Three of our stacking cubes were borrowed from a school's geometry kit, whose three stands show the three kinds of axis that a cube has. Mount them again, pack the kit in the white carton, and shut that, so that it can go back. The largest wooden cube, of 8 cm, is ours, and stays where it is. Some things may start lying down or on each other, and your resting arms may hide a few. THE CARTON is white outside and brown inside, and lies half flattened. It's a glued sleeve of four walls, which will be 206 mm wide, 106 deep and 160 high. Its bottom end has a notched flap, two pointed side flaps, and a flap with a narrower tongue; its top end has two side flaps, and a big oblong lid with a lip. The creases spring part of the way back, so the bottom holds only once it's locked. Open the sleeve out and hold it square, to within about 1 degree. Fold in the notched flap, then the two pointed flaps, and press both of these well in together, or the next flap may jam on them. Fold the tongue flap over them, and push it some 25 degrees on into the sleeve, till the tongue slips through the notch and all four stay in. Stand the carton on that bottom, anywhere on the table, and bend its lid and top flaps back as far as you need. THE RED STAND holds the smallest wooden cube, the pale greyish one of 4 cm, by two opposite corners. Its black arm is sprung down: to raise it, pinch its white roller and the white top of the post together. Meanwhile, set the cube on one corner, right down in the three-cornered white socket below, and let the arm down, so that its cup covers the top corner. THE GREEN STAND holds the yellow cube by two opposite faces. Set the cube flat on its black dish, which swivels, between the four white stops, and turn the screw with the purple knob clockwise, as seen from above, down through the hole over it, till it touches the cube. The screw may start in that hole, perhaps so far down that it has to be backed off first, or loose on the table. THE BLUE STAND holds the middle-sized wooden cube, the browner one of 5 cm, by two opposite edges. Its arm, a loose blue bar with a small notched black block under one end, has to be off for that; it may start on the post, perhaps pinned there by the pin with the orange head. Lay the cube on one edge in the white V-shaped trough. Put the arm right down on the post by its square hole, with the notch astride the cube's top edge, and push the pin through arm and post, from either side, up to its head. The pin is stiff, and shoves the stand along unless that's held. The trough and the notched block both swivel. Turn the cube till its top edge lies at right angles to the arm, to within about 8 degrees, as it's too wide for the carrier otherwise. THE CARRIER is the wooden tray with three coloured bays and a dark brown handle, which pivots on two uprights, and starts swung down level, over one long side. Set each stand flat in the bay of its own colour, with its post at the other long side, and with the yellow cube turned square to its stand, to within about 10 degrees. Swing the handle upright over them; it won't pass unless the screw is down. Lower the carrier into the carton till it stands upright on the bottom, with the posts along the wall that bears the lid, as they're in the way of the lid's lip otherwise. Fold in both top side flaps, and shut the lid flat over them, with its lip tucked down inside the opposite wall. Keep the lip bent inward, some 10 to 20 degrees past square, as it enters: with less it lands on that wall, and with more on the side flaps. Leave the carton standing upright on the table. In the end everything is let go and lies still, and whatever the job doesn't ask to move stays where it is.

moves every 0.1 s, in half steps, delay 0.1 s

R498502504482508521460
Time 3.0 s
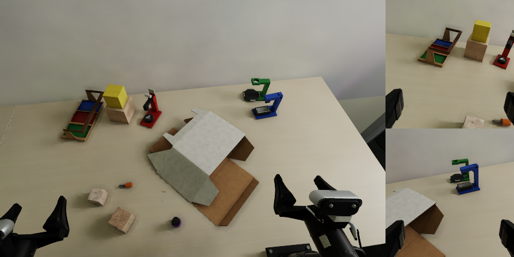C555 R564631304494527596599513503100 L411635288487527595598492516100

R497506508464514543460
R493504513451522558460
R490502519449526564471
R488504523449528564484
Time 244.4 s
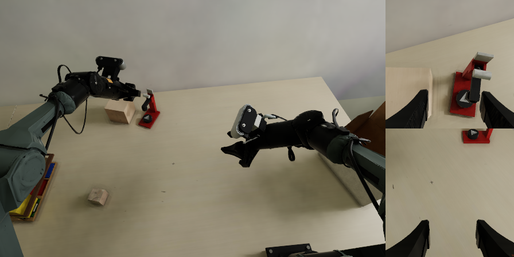C555 R523638333435570530539497592049 L447645384518577561597497475051

L539520511508514505500
L509490511508502499500
L499476514508498497500
L497478514508498497500
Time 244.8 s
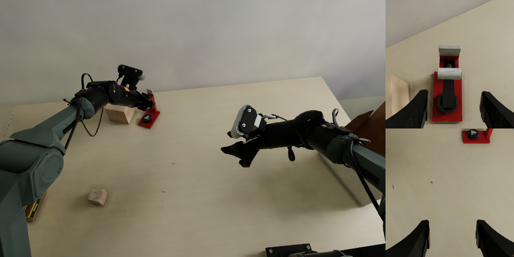C555 R523638333435570530539497592049 L456652384523578559593500464051

L497480512508498499500
L495486510506498498500
L496488506
L496492504
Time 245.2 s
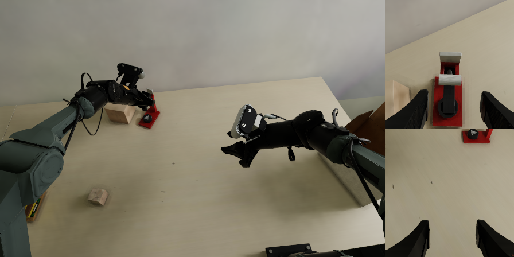C555 R523638333435570530539497592049 L455651386523576561593501464051

L498494502
L500494500
hold
hold
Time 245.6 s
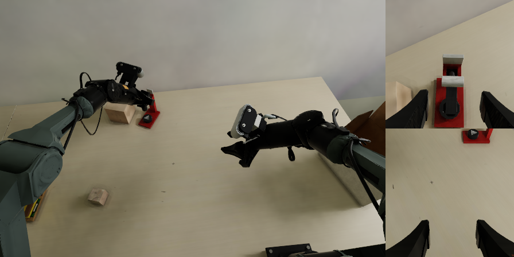C555 R523638333435570530539497592049 L455650386523576561593501464051

hold
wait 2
L505522516
L510538529
L511548535
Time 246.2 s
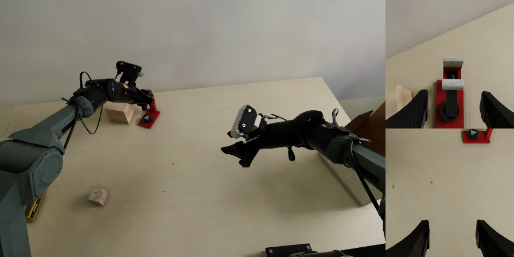C555 R523638333435570530539497592049 L456650388523575563593501464051

L510554529
L508544523
L509536517
L509530515
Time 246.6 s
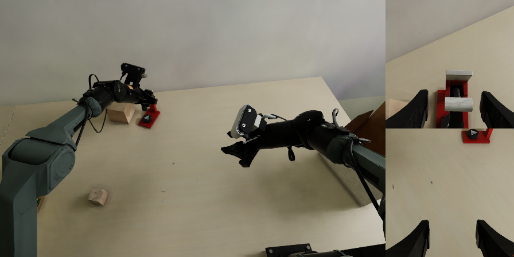C555 R523638333435570530539497592049 L457656393523575562593501464051

L507528511
L505530508
L505530506
L505532506494502502500
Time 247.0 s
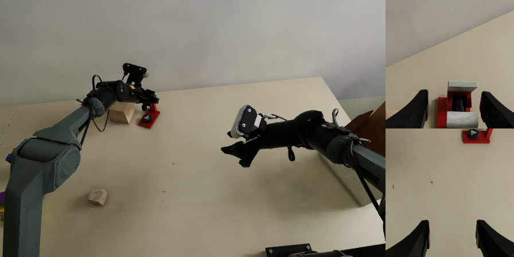C555 R523638333435570530539497592049 L457658395523574563594501465051

L506532504494502503500
L504528498494502503500
L502522496494502503500
L502520494
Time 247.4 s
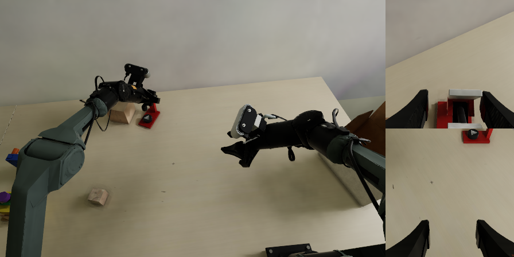C555 R523638333435570530539497592049 L458660397524574563594500465051

L502518494
L501518492496500502460
L501520492496500504460
L501518492496500502473
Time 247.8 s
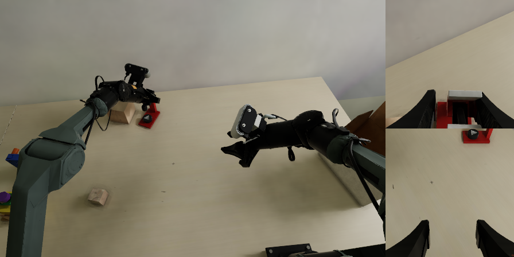C555 R523638333435570530539497592049 L458660397524574563594500465031

L500516494496502502487
L500516494496502502487
L500514494496502502487
L500514494
L500514494
L500512494
L500512494
L500512496
L500512496
L500510496
L500510496
L500508498
L500508498
L500508498
L500478496
L500450494
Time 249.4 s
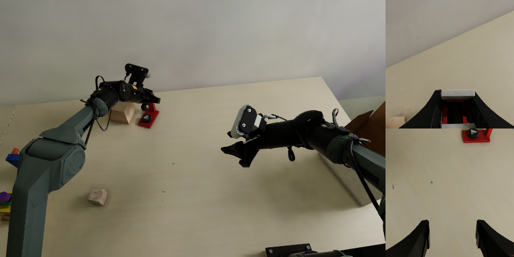C555 R523638333435570530539497592049 L458660397523575562593501464024

L525456462492492501490
L550462434490482503490
L574470404492474503490
L586476387496472504490
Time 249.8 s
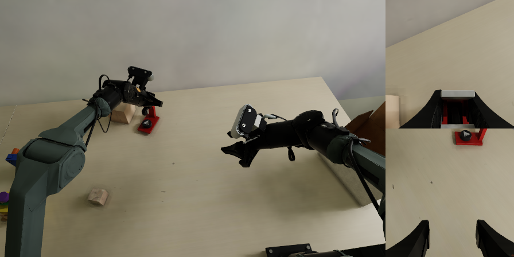C555 R523638333435570530539497592049 L461660389517581556595502467024

L582478378502474500490
L576478376508476497490
L570476375513480491490
L567476371515484487490
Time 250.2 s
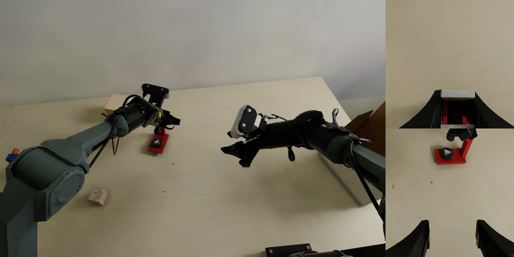C555 R523638333435570530539497592049 L473660367505583555597508479024

L563476369515490483490
L563476365516494479490
L551488392514498477490
L543498419512500477490
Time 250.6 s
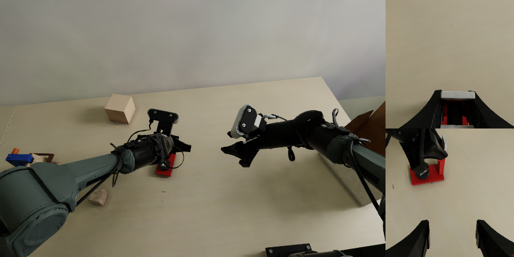C555 R523638333435570530539497592049 L481660344503579561598509484024

L531506458508500481490
L524516478503500484490
L521514486499502486490
L521512486495502486490
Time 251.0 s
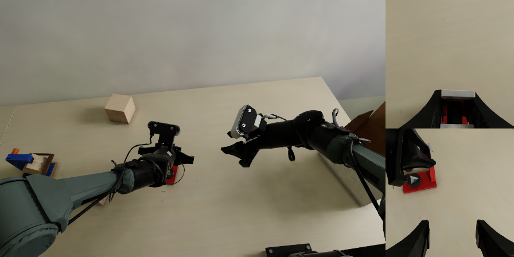C555 R523638333435570530539497592049 L482660338505575566599507485024

L521512486493502487490
L521512486493502487490
L521512486495502488490
L521512486493502487490
L521512486493502487490
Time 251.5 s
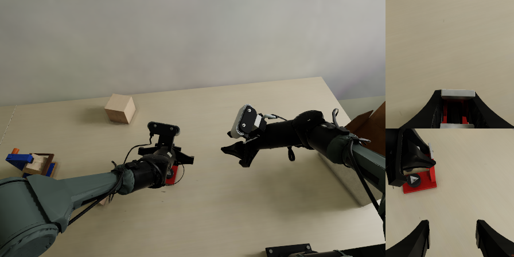C555 R523638333435570530539497592049 L482660339505574567599507485024

L521512486493502487490
L521512486493502487490
L521512486493502487490
L511506491497502494490
L502502498498500498490
L502502498498500498530
L506502497498500496530
L506498497498500494520
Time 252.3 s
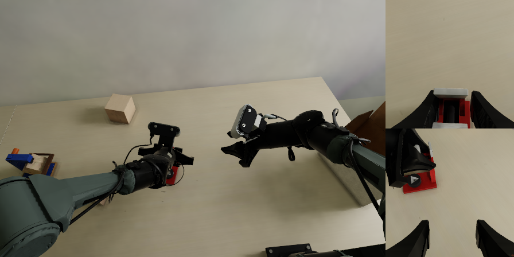C555 R523638333435570530539497592049 L482662338504575566598508484041

L512482501501498490500
L516474503503498488500
L516474503503500488500
L516474505503500488500
